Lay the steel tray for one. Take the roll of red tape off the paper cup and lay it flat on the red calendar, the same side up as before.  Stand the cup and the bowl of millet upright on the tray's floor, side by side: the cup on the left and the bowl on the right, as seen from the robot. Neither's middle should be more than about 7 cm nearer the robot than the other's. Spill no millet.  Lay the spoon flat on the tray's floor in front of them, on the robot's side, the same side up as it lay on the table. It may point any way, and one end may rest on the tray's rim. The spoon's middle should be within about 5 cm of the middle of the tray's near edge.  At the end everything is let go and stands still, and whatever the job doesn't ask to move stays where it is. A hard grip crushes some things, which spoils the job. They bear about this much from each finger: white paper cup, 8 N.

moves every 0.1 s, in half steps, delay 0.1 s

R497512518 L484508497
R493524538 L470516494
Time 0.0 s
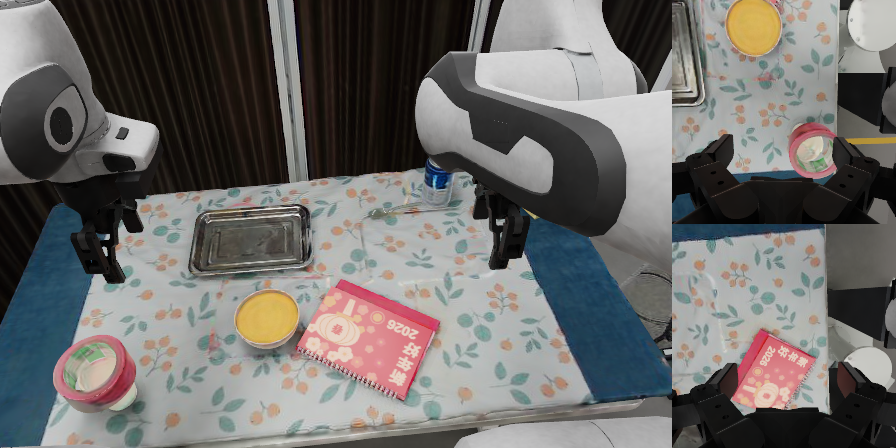C546 R545629365500600498502498400085e549544248 L424630365501600497501497400085e424543248

R484550577500496500500 L439532485
R477574610498492500500 L409548479504500502500
R468596642494488500500 L392560471
R465610662492486499500 L388564467
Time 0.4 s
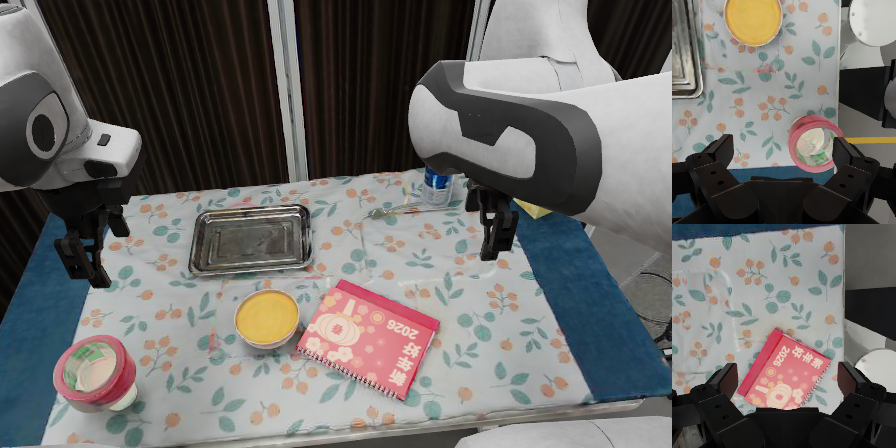C546 R544633374500600503503503400085e549541257 L416632364501600498501498400085e424543248

R464618674490482501460 L404558466504502502500
R465620678492480501460 L418548469504502502500
R465618678492480499460 L442538477504504504500
R465616678494480500463 L457528482
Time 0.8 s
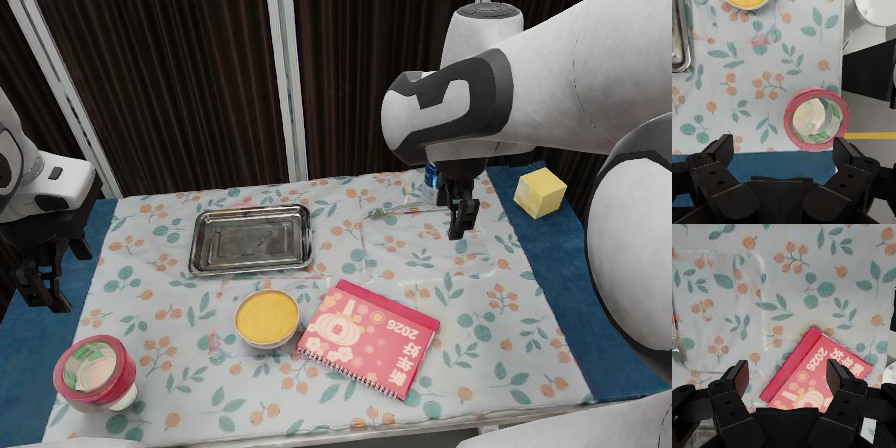C546 R539648396500600501510501401059e548536287 L403640361502600499502499400085e424543248

R466612676496478500478 L473520486
R468610676498478500489 L483514489
R470610676498478498500 L489512491
R470612676498478498500 L489510491
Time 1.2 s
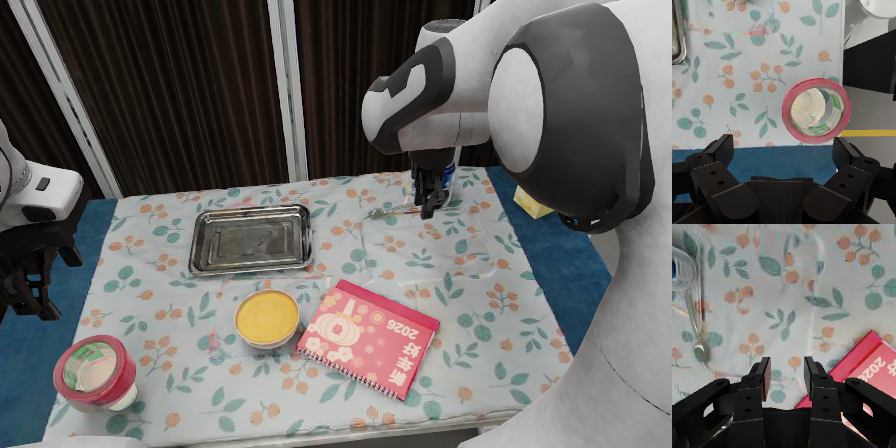C546 R533663420499600500519500402030e546542316 L399641360501600500502500400085e425543248

R472612670500480498500 L491510491
R473612664500482498500 L491510491
R478604641500486498500 L495506494
R482594621500488496500 L496502496
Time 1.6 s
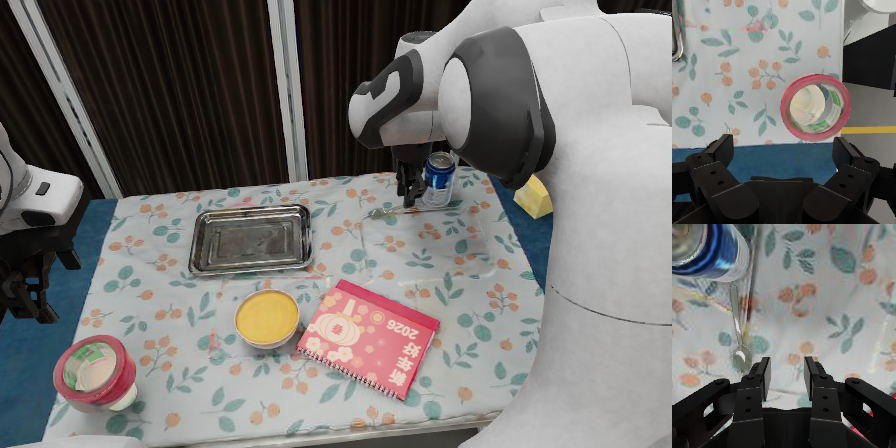C546 R529676439498600500526501403030e544554337 L399642359500600500501500400085e425543248

R487576589498490496500
R493560564498492496500
R497540538496494496500
R502528522496494496500
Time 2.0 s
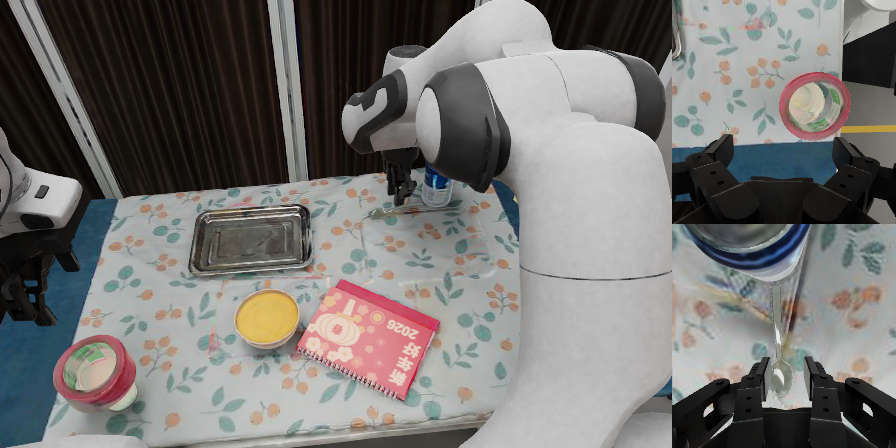C546 R526689454498600501528501404030e542569350 L398643359500600500500500400085e425543248

R505516512496494496500
R505508506498494496500
R506506504498494496500
R506506502498496496500
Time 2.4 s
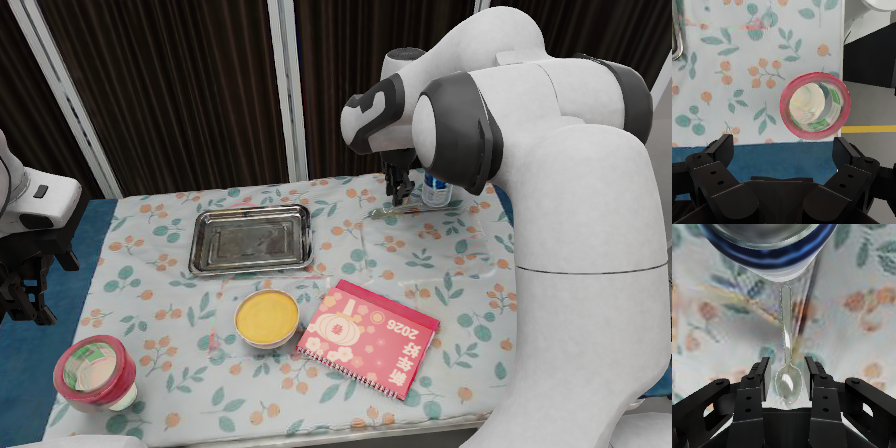C546 R526691456498600501529501404030e542572352 L398643359500600500500500400085e425543247

R506508500498496496500
R506508500498496496500
R504508500
R502506502
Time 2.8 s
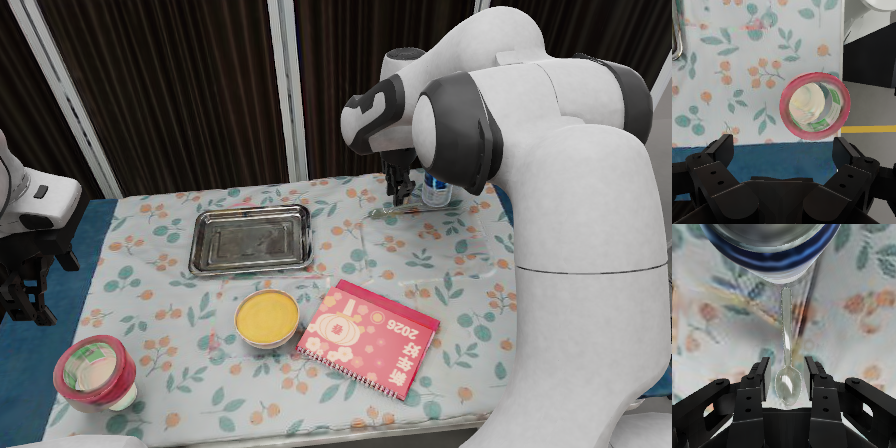C546 R526691456499600501530501405030e542572352 L398643359500600500500500400085e425544247

R502504502
hold
hold
hold
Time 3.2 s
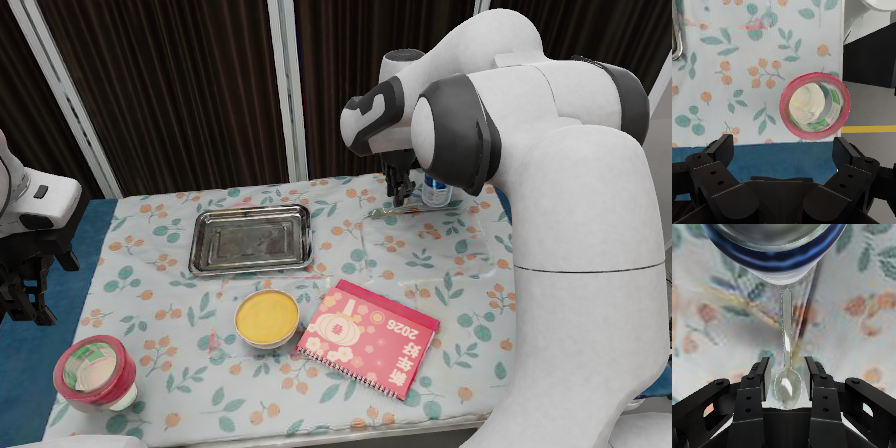C546 R527692457500600500531500405030e542573353 L398643359500600500500500400085e425544247

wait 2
R502516500
R502532500
R502542500
R502548504
R501540508
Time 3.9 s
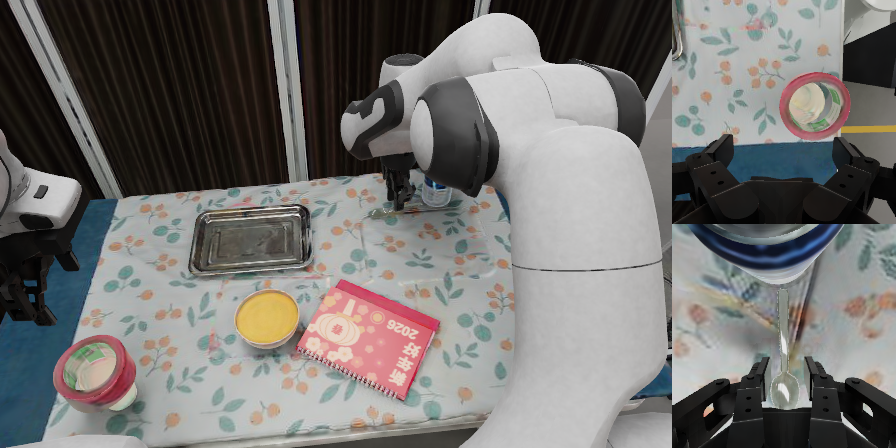C546 R527695456500600499531499405030e542574354 L398643359500600500500500400085e425544247

R501532512
R499518512
R499508510
R499502510
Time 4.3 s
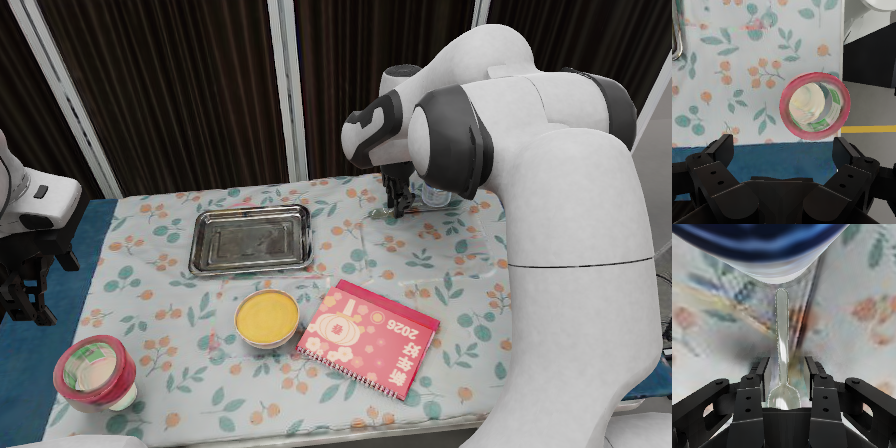C546 R527700456500600498531498405030e541577355 L398643359500600500500500400085e425544247

R499502508
R499502508
R499502508
R500504506
R500504502
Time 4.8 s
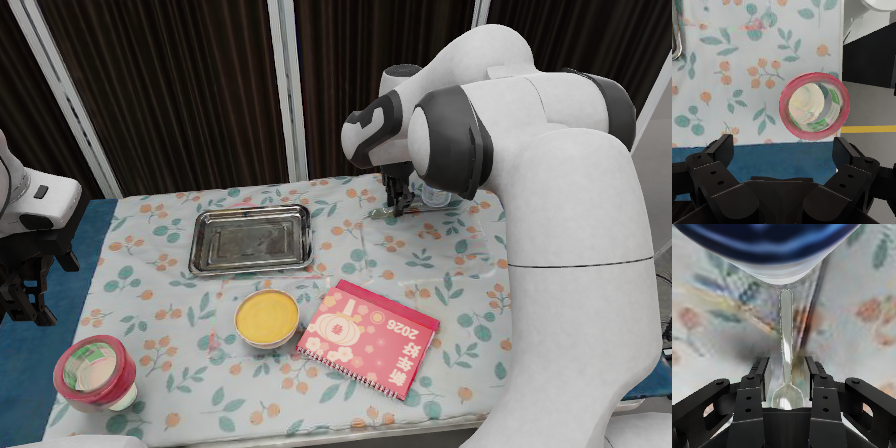C546 R527700457500600499531499405030e541577355 L398643358500600500500500400085e425544247

R500502500500500500470
R500502498500500500470
R500502498500500500472
R500504498500500500488
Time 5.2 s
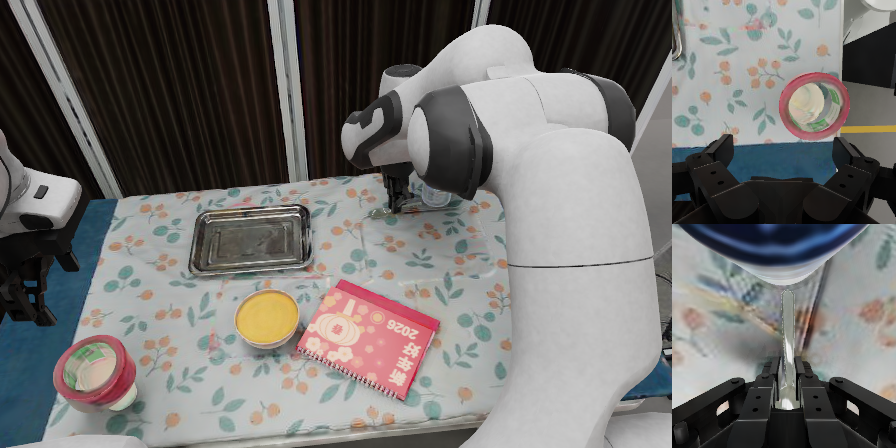C546 R527700457500600500531500405010e541577355 L398643358500600500500500400085e425544247

R500504498500500500493
R500504498500500500493
R500504498500500500493
R500504498
R500504498
R500504498
R500504498
R500490498
R500476498
R500456498
R500438498
R500432496
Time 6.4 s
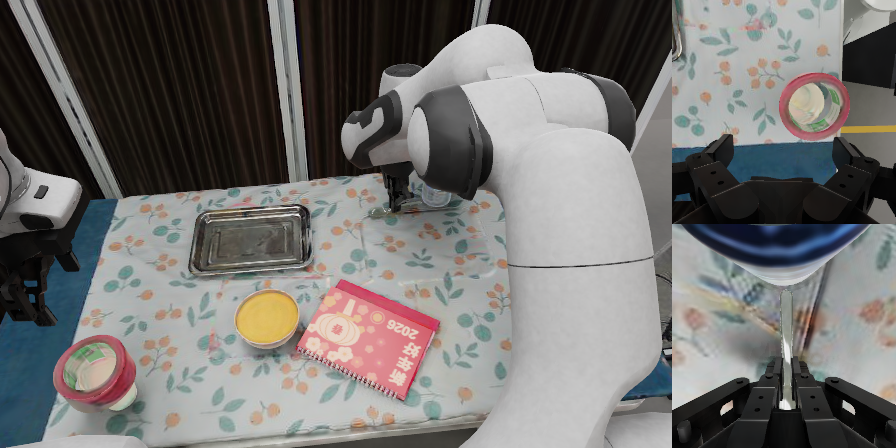C546 R527699458500600501531501405007e541577355 L398643358500600500500500400085e425544247

R501434492
R501450486
R501466484
R501478482
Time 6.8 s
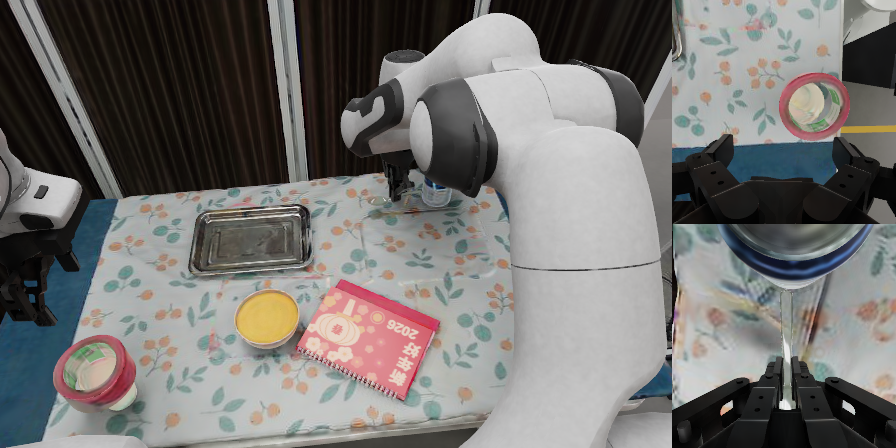C546 R527692459500600502531502405007e542574354 L398643358500600500500500400085e425544247

R501482482494500502493
R501484482
R501482482
R499482486
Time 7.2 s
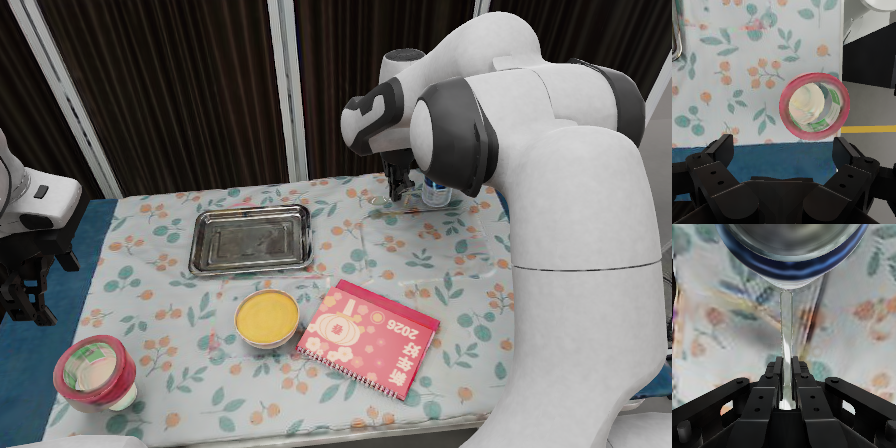C546 R527692458500600501531501405007e542574353 L398643358500600500500500400085e425544247

R499484490
R499488492
R499496492
R499502492
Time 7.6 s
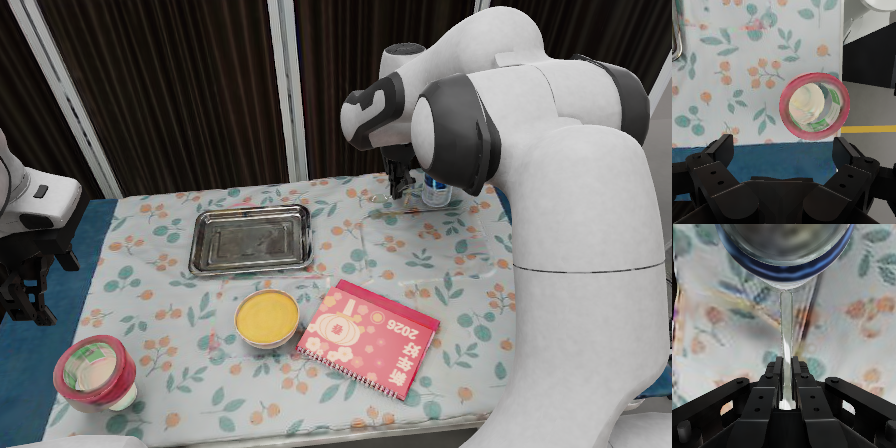C546 R527689458501600500531500405007e542572353 L398643359500600500500500400085e425544247

R498506494
R496504498
R496502502
R496500506
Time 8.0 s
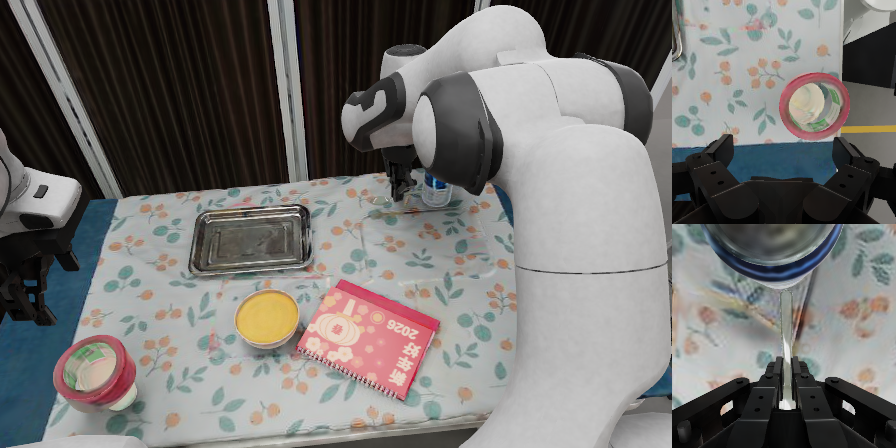C546 R528690456501600499531499405007e542572352 L398643359500600500500500400085e425543247

R496500506
R498500506
R498500506
R500500506
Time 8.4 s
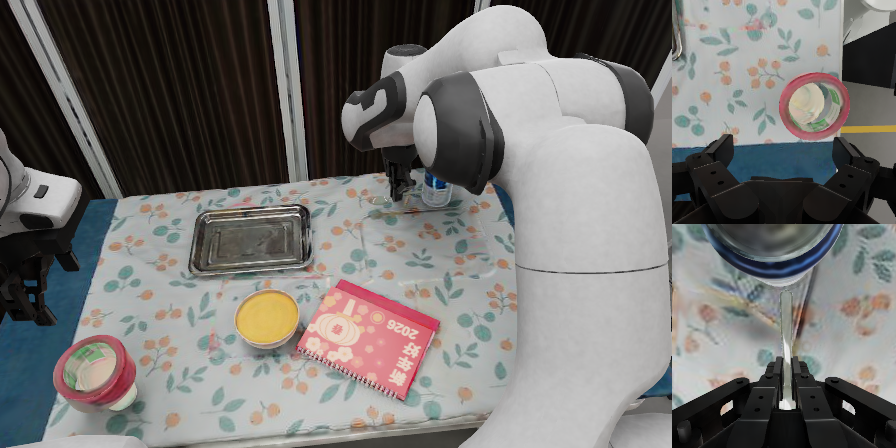C546 R527690456500600499531499405007e542572352 L398643358500600500500500400085e425543247

hold
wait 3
R479502492
R459500485500502500493
R417500465500506498493
